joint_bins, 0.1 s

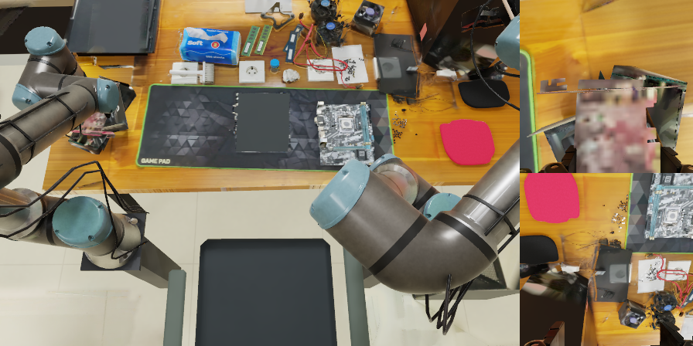R joints 44 -126 110 -94 -69 -41, 376 -482 427, 47 3 -88, 1 100 3, 88. L joints 82 -97 135 -128 -90 -1, 370 499 92, -1 0 -100, 14 99 0, 76. Camera -254 5 1121, 38 1 -92, 0 -100 -1

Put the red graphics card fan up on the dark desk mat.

128 128 128 128 128 128 255 128 126 126 132 128 128 105
